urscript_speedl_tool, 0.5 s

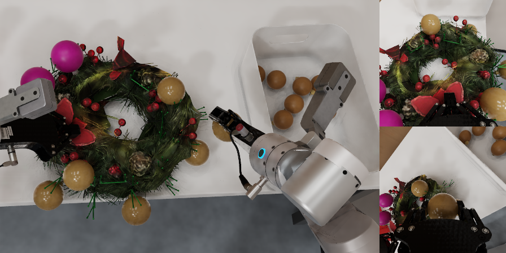R 178 685 280, -18 81 55, 77 47 -43, 48. L -58 764 286, 77 57 28, 32 3 -95, 1. Camera 855, 16 92 37, 99 -17 0

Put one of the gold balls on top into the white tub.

speedl(in_tool([0.194, 0.140, 0.038, -0.16, 0.11, -0.55]), a=5) # right
rq_move(239) # right
speedl(in_tool([0.001, 0.000, -0.001, 0.00, -0.01, 0.00]), a=5) # left
rq_move(251) # left
